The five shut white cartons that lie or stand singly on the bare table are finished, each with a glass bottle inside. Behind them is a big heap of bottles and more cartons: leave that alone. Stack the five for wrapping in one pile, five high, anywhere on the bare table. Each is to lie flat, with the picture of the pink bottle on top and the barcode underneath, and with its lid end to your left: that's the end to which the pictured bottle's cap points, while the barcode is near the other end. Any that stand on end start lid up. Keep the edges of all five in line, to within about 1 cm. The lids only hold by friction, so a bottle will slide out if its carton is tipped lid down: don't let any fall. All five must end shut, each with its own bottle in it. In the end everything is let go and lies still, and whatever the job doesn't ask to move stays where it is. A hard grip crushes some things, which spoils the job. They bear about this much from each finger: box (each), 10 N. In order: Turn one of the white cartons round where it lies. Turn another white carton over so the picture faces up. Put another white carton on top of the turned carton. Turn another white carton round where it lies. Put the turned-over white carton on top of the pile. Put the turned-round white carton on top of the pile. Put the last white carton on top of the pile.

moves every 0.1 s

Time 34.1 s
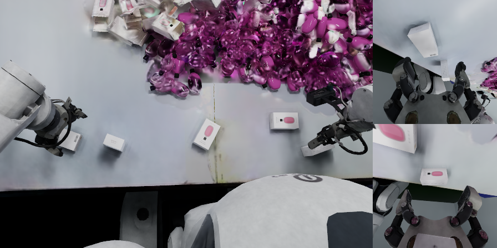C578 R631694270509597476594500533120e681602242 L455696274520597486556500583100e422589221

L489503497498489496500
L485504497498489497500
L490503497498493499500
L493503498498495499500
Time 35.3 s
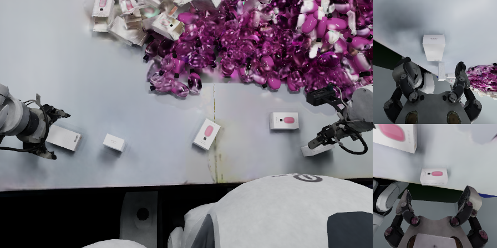C578 R631694269509597476594500533120e681600243 L447699273532594489533500594100e422588219

hold
hold
hold
hold
R497506499500500500495 L501508498500501500495
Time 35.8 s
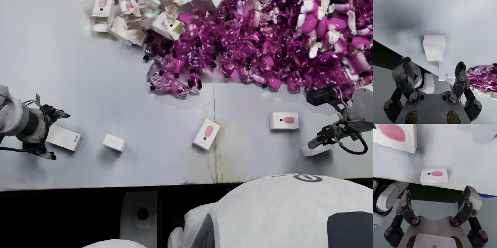C578 R631694270509597476594500533120e681600243 L447699273532594489533500594099e422589220

R495511499500500500495 L502516497500501500495
R497518498499500500495 L502518497499500501495
R499520498499500500495 L500515498499500500495
R501519497499500500495 L500512500500500500495
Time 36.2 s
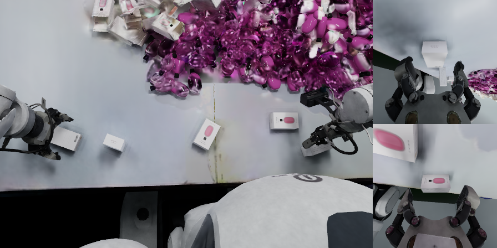C578 R630701270509597476594500533113e679602246 L448706272532594488534500594092e423591222

R500515497499500500495 L499510499500500500495
R500512498499500500495 L500507499500500500495
R500510498499500500495 L500506499500500500495
R501508498500500500495 L500505500500500500495
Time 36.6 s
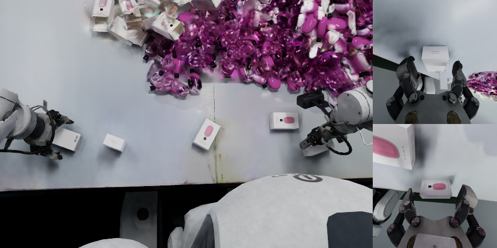C578 R630705270509597476595500533106e678604247 L448708272532594488534500594086e423593223

R500505498500499500495 L500503500500500500495
R500505499499499500495e498498505 L500501500500499500495
R500506499499500500495 L500500500500499500495
R501506501500500500495 L500500500500500500495
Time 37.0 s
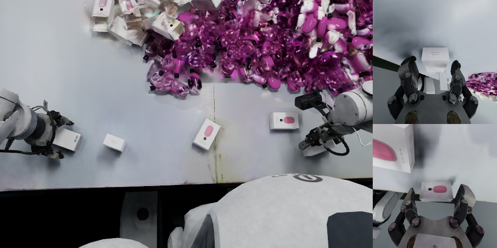C578 R629707269509596475594500533101e678604249 L448709272532594489534500594080e423593223

R501506500500500500495 L500500500500500500495
R501504498500500500495 L500500500500500500495
R500502498500500500495 L500500501500500500495
R500501499500500500495 L500500501500500500495
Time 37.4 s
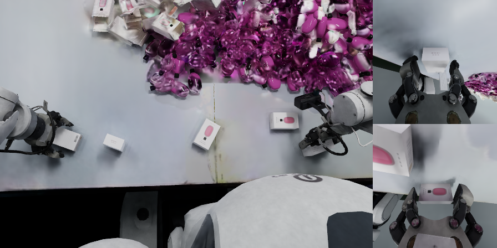C578 R630708270509597476594500533093e677604249 L448709272532594489534500594072e423593223

R500500499500500500495 L500500500500500500495
R500500499499499500495 L500500500500500500495
R500500499499499500495 L500500500500500500495
R500500499500500500495 L500500500500500500495
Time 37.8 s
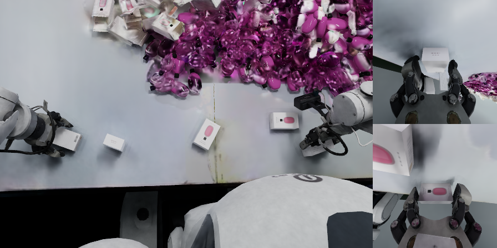C578 R630708269509597475594500533087e677604249 L448709272532594489534500594066e423593223

R501500500500500500495 L500500500500500500495
L500500500500500500495
L500500500500500500495
R501500500500500500508 L500500500500500500495
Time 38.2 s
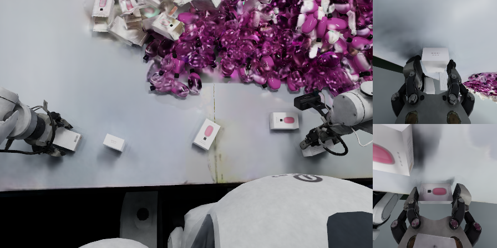C578 R630708269509597475594500533086e677604249 L448709272532594489534500594059e423593223

L500500500500500500495
L500500500500500500495
L500500500500500500495
L500500500500500500495
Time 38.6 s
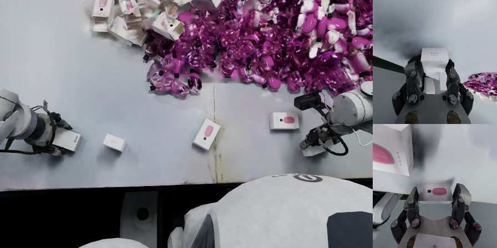C578 R630708269509597475594500533086e677604249 L448709272532594489534500594052e423593223

L500500500500500500495
L500500500500500500495
hold
R500487500 L500493500501503503500
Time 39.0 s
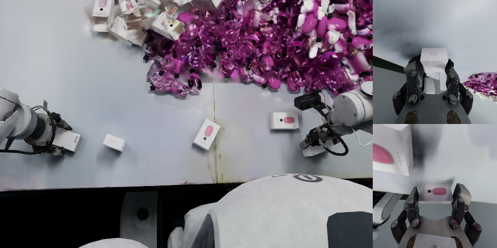C578 R630708269509596475594500533086e678604248 L447709271531594488534500594051e423593223

R500473500 L500485500502505505508
R497471503505501502500 L501485502504510508500
R496475506510502503500 L500490503506513511500
R495483505513503504500 L502492503507514511500
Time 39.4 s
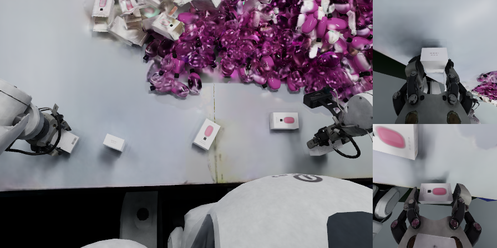C578 R630698270506598483595500531086e681600242 L447704272516598490548501588051e422590220

R493488507515503504500 L502491502508514511500
R492491506514503504500 L502491502508514511500
R491493506514502504500 L502492501508514511500
R491494506514502504500 L502492501509514510500
